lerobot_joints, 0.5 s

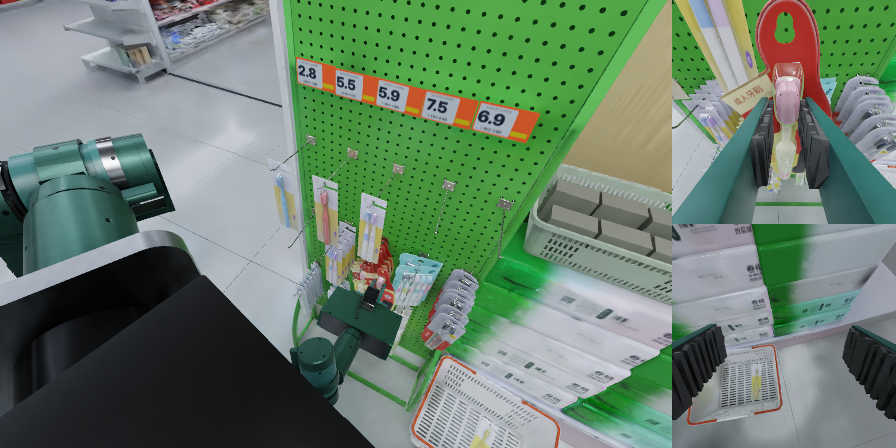R joints -103 79 117 -98 26 44 -11, 553 -468 835, 74 0 -67, -2 -100 -2, 80. L joints 95 107 -53 -93 -99 -72 110, 395 242 944, 89 27 -36, 27 -96 -6, 17. Torso joints 10. Base. Head 42 48. Camera 39 55 1601, 50 45 -74, 67 -74 1
{"right_j1.pos": -103.1, "right_j2.pos": 79.0, "right_j3.pos": 116.8, "right_j4.pos": -98.1, "right_j5.pos": 26.1, "right_j6.pos": 44.1, "right_j7.pos": -11.2, "right_grip.pos": 100, "left_j1.pos": 94.5, "left_j2.pos": 107.3, "left_j3.pos": -52.7, "left_j4.pos": -92.6, "left_j5.pos": -99.4, "left_j6.pos": -72.1, "left_j7.pos": 110.3, "left_grip.pos": 22, "t1.pos": 10.3, "forward.pos": 0.0, "left.pos": 0.0, "turn_left.pos": 0.0, "pan.pos": 42.2, "tilt.pos": 47.6}

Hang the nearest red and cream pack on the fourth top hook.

{"right_j1.pos": -103.1, "right_j2.pos": 79.0, "right_j3.pos": 116.7, "right_j4.pos": -98.1, "right_j5.pos": 26.1, "right_j6.pos": 44.1, "right_j7.pos": -11.2, "right_grip.pos": 100, "left_j1.pos": 80.8, "left_j2.pos": 115.9, "left_j3.pos": -43.9, "left_j4.pos": -96.8, "left_j5.pos": -102.3, "left_j6.pos": -92.2, "left_j7.pos": 125.6, "left_grip.pos": 18, "t1.pos": 10.3, "forward.pos": 0.0, "left.pos": 0.0, "turn_left.pos": 0.0, "pan.pos": 42.2, "tilt.pos": 47.5}
